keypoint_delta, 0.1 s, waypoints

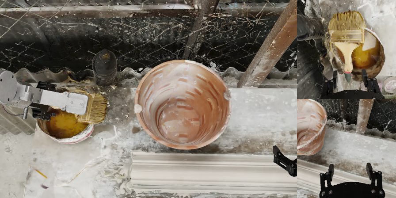R 322 657 165, -21 58 78, 96 -1 26, 71. L -251 718 300, 14 95 27, -13 29 -95, 52. Camera 856, 0 92 40, 100 0 0

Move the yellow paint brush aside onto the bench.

L502499507493500501497503492
